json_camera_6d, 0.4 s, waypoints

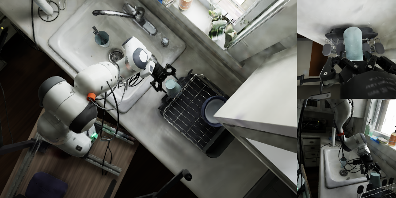R 123 -68 1313, 65 59 48, 66 -75 3, 88. Camera 1629, 0 -4 -100
{"arm": {"position": [0.123, -0.068, 1.313], "rotation": [-0.373, -0.299, 0.878, 0.661, -0.750, 0.025], "gripper": 0.088}}

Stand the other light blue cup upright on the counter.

{"arm": {"position": [0.123, -0.067, 1.311], "rotation": [-0.372, -0.298, 0.879, 0.661, -0.750, 0.026], "gripper": 0.045}}
